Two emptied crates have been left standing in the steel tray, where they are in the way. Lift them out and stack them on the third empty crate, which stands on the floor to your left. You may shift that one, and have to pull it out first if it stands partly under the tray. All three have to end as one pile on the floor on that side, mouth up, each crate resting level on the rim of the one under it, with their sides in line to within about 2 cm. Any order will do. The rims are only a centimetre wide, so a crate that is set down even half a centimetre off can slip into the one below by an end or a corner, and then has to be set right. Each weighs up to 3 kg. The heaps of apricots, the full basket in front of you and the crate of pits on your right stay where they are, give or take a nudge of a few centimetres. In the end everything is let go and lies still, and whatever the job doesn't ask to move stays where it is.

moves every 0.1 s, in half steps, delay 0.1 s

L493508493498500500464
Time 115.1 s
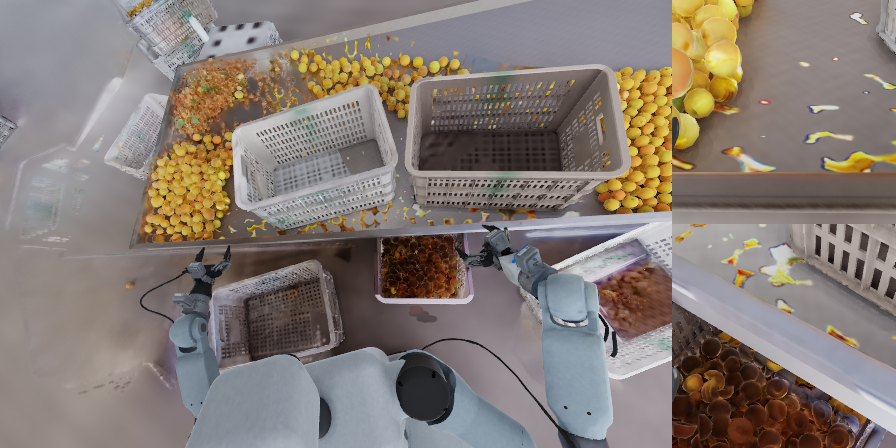C565 R541723317454559567582499557102e569693177 L332721324499524597600501500102e345735168

L487516488494498499464
L469532476488496498473e472456466
L460542465484496498491e463440455
L440564450478492499500
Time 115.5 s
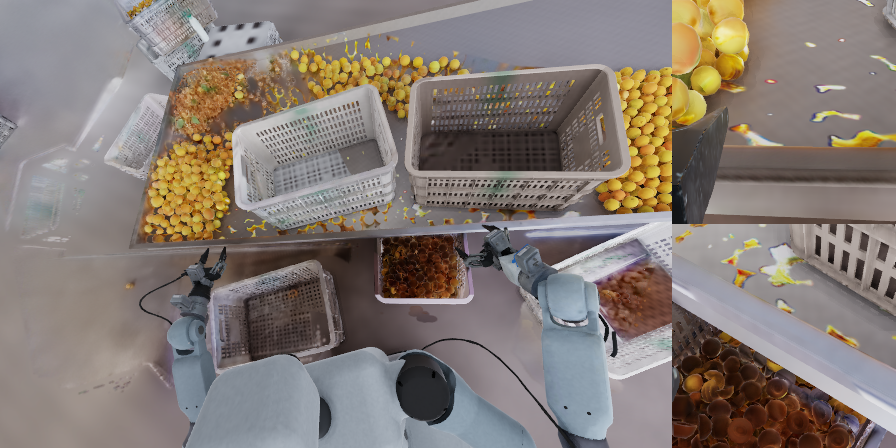C565 R541723317454559567582499557102e569693177 L328725321499529596600499501067e343730164

L431576441474492499500
L425582436472490496500e474434454
L420582435472490496500e467422458
L420590433468490498500
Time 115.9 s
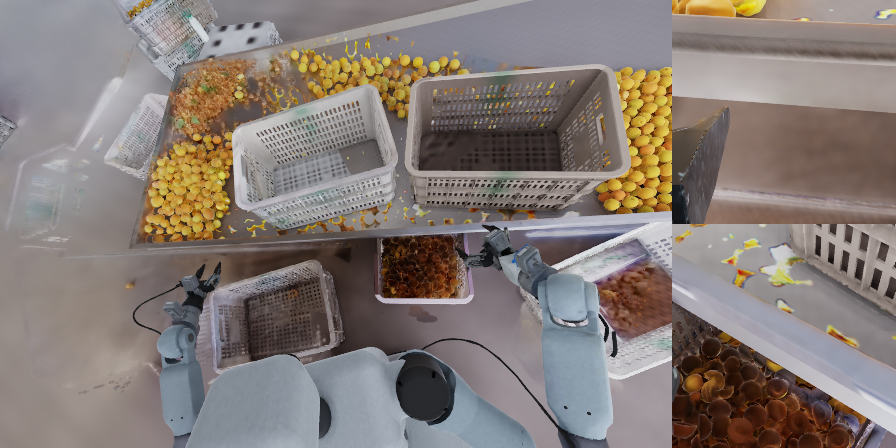C565 R541723317454559567582499557102e569693177 L316739309495546589600498507067e338720156

L418592435468490498500
L419588441470490496500e465434493
L417588441468490496500e456424500
L417588441468490498500
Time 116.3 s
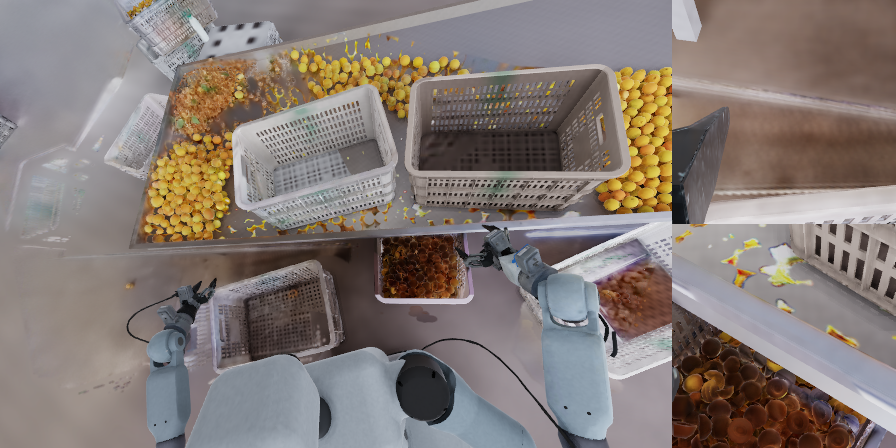C565 R541723317454559567582499557102e569693177 L300757297491564577599498514067e332708153

L420588444470490496500
L436576451474492497500e463438523
L445562461478492497500e461430525
L461544471484496500500
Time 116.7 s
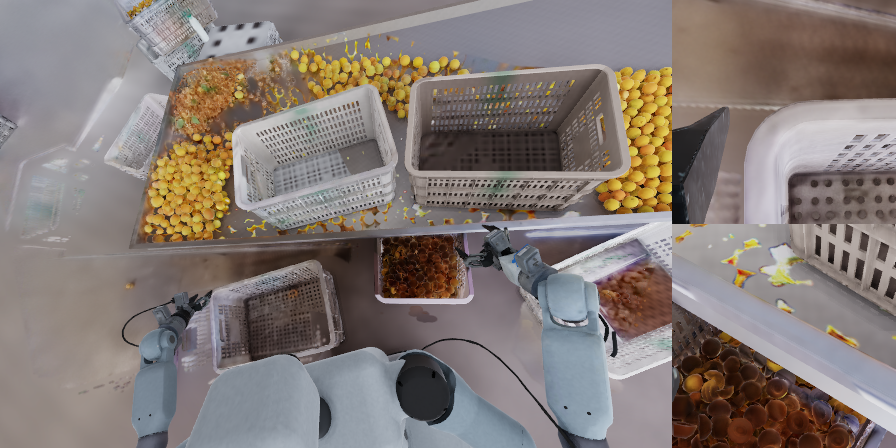C565 R541723317454559567582499557102e569693177 L288770288489576564598498519067e326698156

L473534476490496501500
L487516488
L495506495e491476507
Le491476507
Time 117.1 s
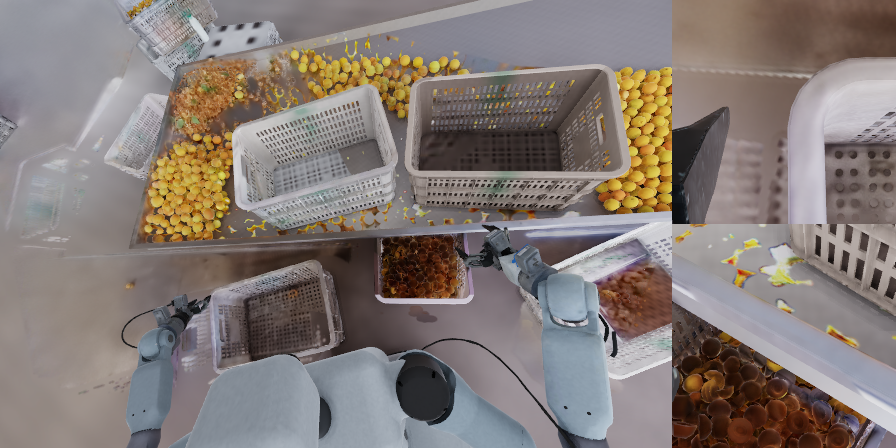C565 R541723317454559567582499557102e569693177 L283777284487580558598500522067e322692159

hold
hold
hold
hold
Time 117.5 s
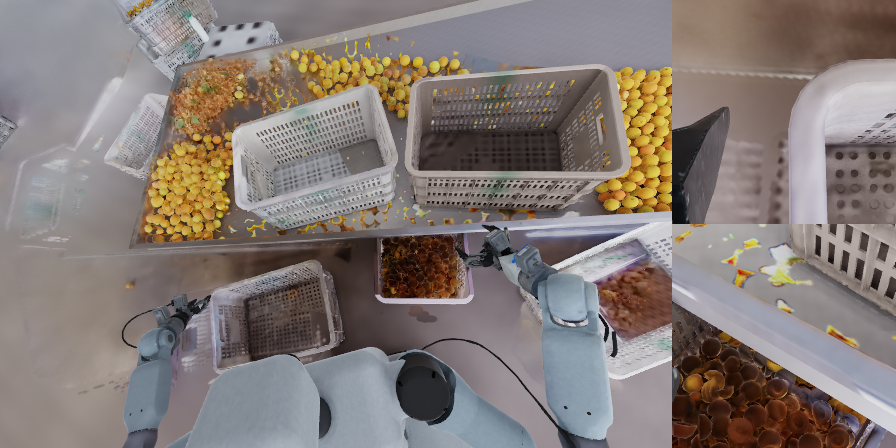C565 R541723317454559567582499557102e569693177 L282776284487580558598500522067e321689160

hold
L500512500498500500489
L500524502500500500489
L500548502500502500492
L500566500e472452543
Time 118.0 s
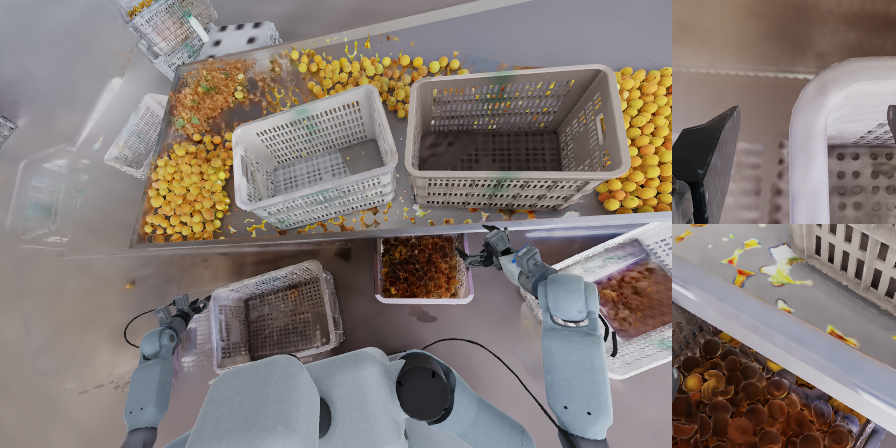C565 R541723317454559567582499557102e569693177 L282778284487580558598500522058e321688161

L499570496e467440556
L497570490
L498566488
L495558489
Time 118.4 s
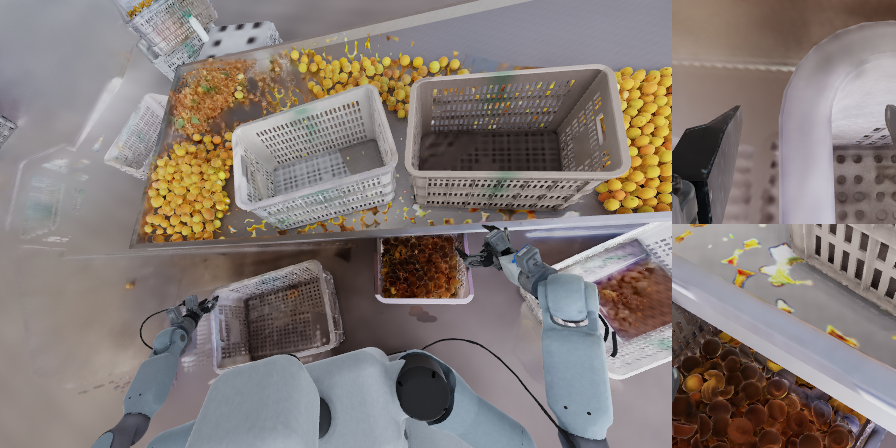C565 R541723317454559567582499557102e569693177 L282792286488580559598499522057e314676173

L502552486494502501500
L500540482494500499500
L499518492498500500460
L500504500500502500460
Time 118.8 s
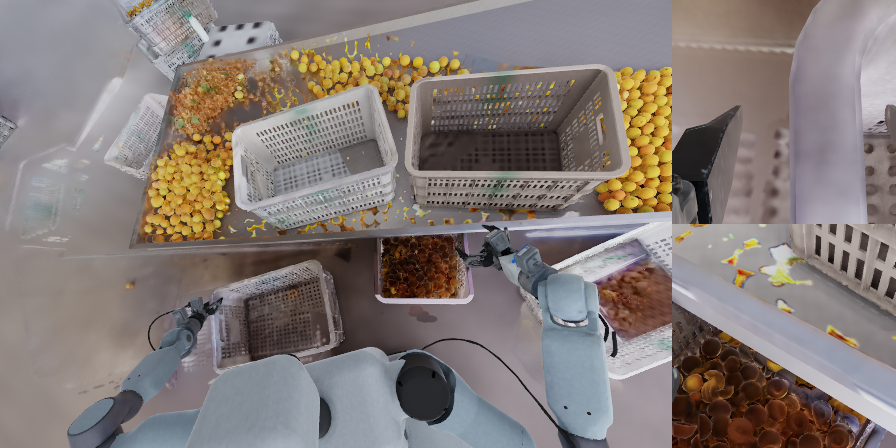C565 R541723317454559567582499557102e569693177 L282800284487581558598499522052e311666189

L502500500500500500460
L500500502500500500472
L502500502500500500485
L502500502500500500486
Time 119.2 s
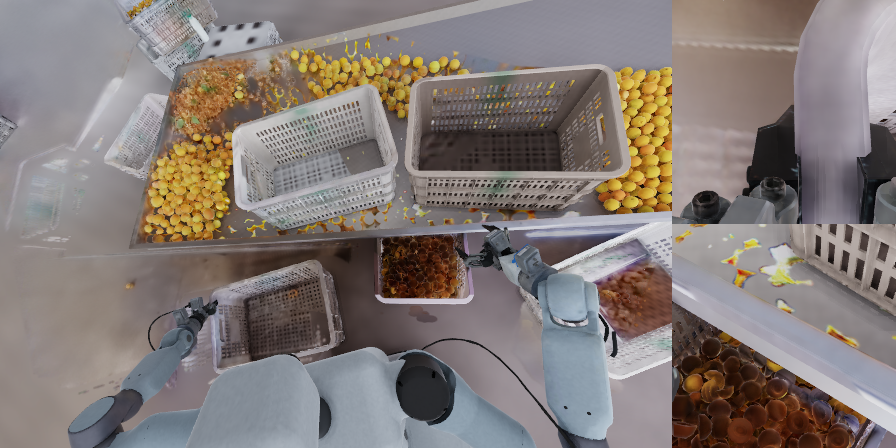C565 R541723317454559567582499557102e569693177 L282800284488581558598499522014e311666190

L502500502500500500486
L502500502500500500486
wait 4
L500496502
L500492502
L497486510500502500490
L492482519
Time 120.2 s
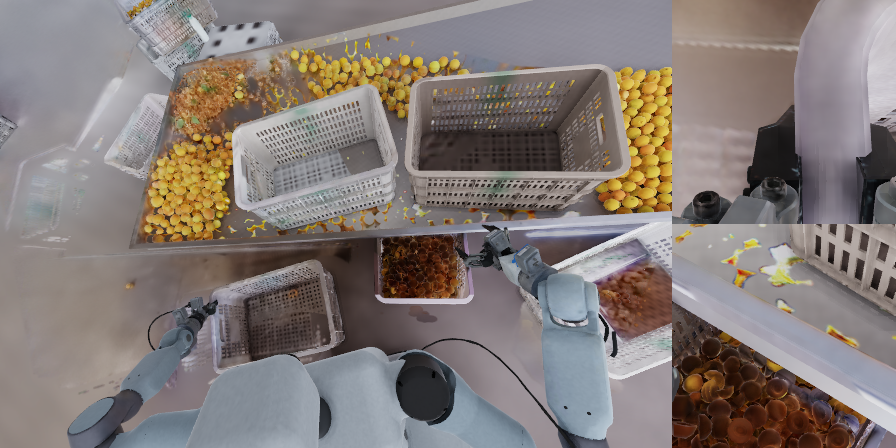C565 R541723317454559567582499557102e569693177 L282799284488581557598499521014e311666190

L483480538502506502490
L475478555502508502490
L461480570503510504490
L450486574503510504490
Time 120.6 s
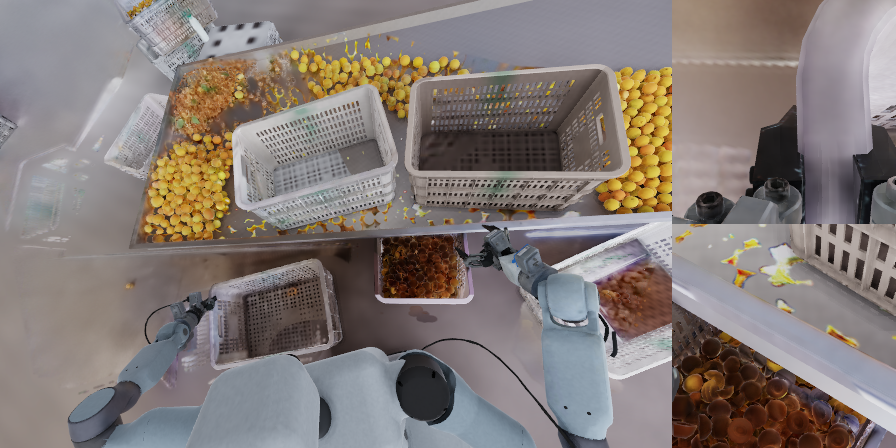C565 R541723317454559567582499557102e569693177 L281798290492582557599498517013e310664197

L439488571503506504490
L431488564503504504490
L424488543
L418488528503498504490
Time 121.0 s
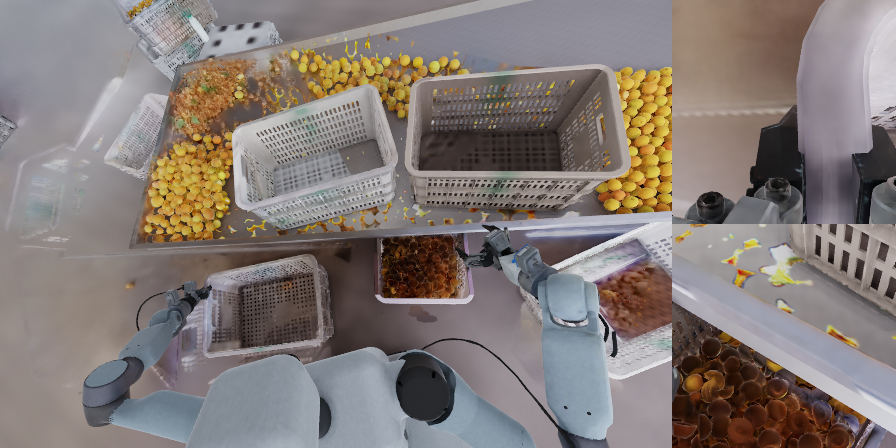C565 R541723317454559567582499557102e569693177 L273797301495582558599498512012e311665212

L417490500501492504490
L422490480501490504490
L433490457501486504490
L437490442501484504490
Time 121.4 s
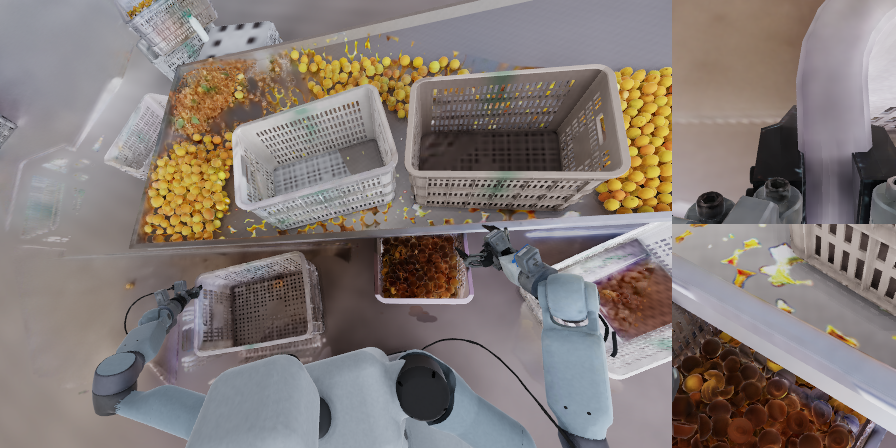C565 R541723317454559567582499557102e569693177 L262797301493581558599498515012e312669216

L448492433501484504490
L460492432502484502490
L469492428502482502490
L475492428502482502490
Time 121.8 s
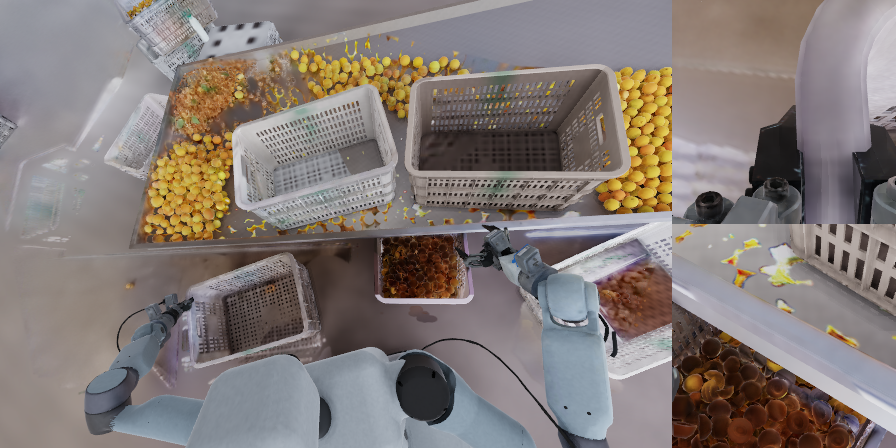C565 R541723317454559567582499557102e569693177 L252797285485582556596499527013e310668204

L483492429504484501490
L487492430504484501490
L493494429502484500490
L499492431502484500490
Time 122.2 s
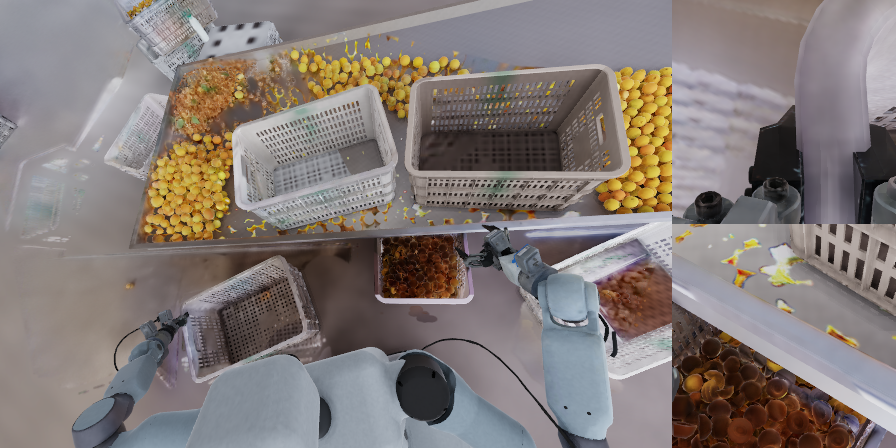C565 R541723317454559567582499557102e569693177 L249797269478581554592500538013e312670186

L508494435504484501490
L514492437506484499490
L524486451506486501490
L530484455504486501490
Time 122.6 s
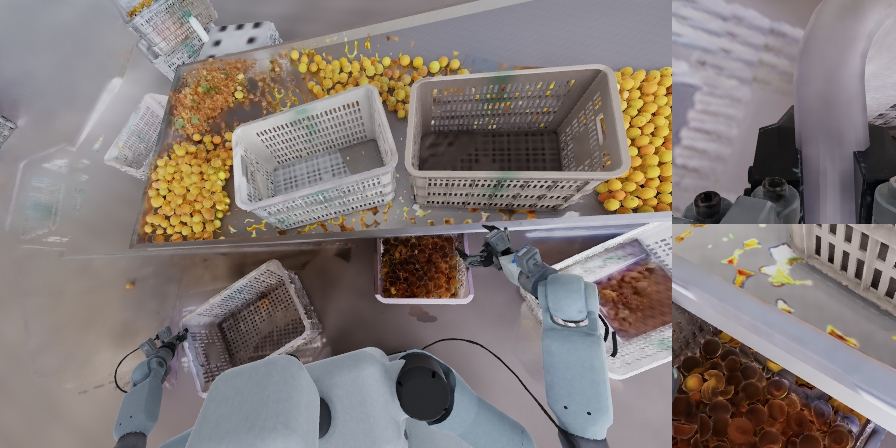C565 R541723317454559567582499557102e569693177 L250798252472582550588500548014e320682160

L538492469504492501490
L537498477504494501490
L530502488
L525504495
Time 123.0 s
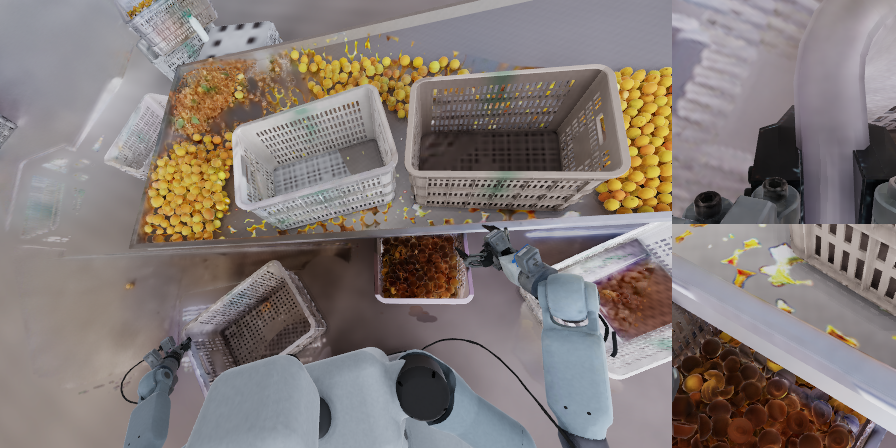C565 R541723317454559567582499557102e569693177 L257798243468581549584500555013e327686149

L512502503
L505504505
L501502506
L499498506
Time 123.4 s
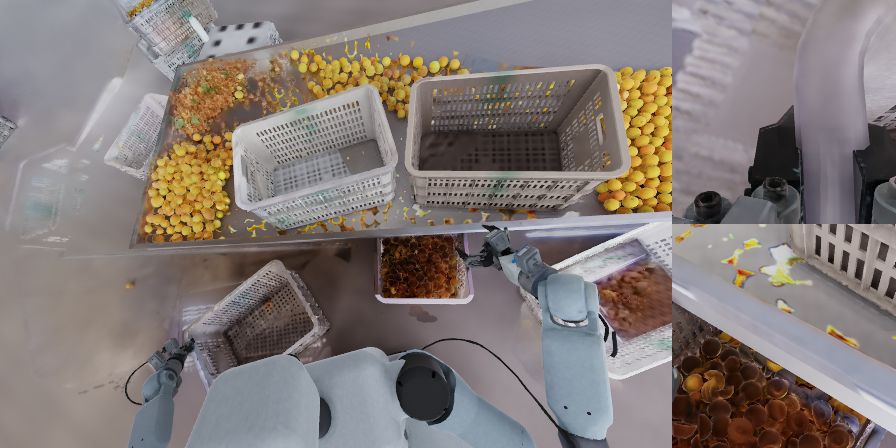C565 R541723317454559567582499557102e569693177 L259799243469581549584499555013e328687147

L497496506
L498496504
L499496504
L499496506
L498496504
L498496504
L498498504
L498498504
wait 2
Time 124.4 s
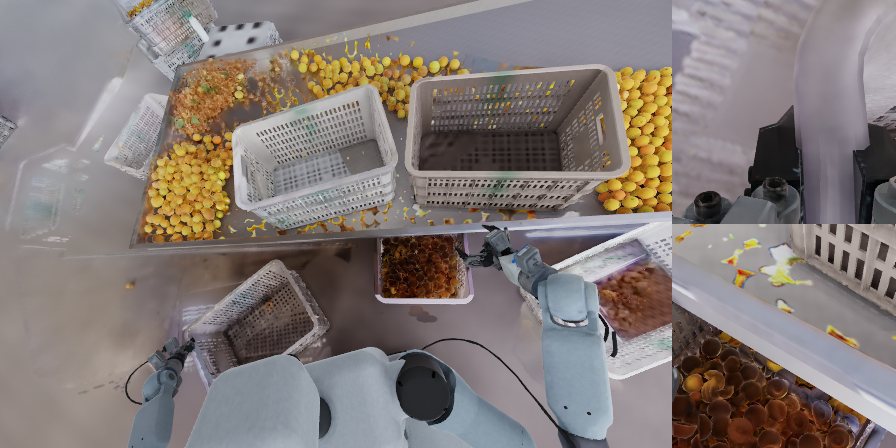C565 R541723317454559567582499557102e569693177 L259799243469581549584499554013e328687147

hold
L500498500500498500540
L500498500500498500540
L504502501500500500540
L507508493498500498523
L507508493498500498510
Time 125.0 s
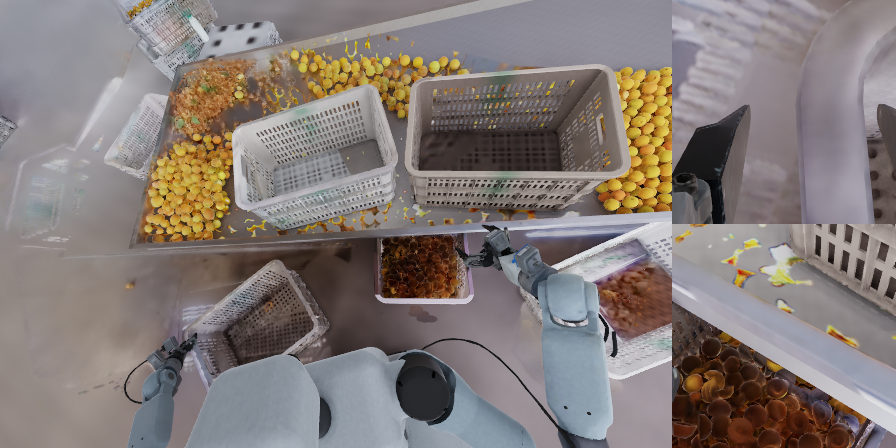C565 R541723317454559567582499557102e569693177 L258798244467580550584500555054e328687147

L503504494
L502502496
hold
hold
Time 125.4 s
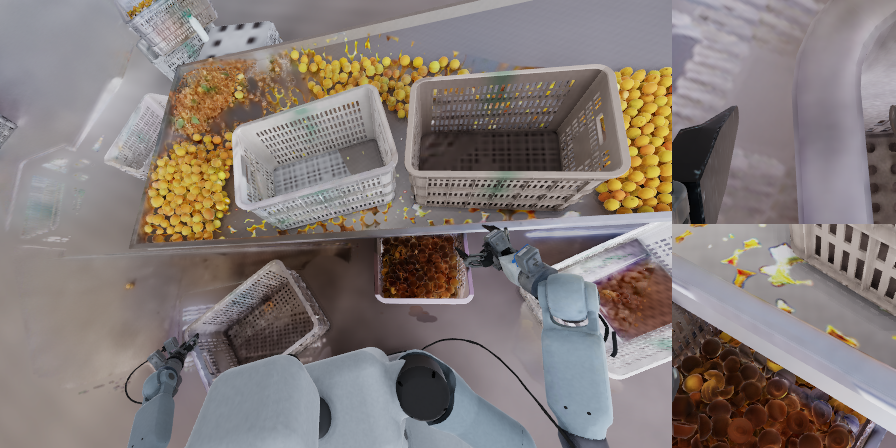C565 R541723317454559567582499557102e569693177 L259799244468581550584500554060e328687147

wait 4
R500494500 L500490500502500502500
R500486500504500502500 L500478500504500502500
R500470500507500505500e500466486 L500452502509500505500
R500458500509500507500e500456482 L499432504513500508500
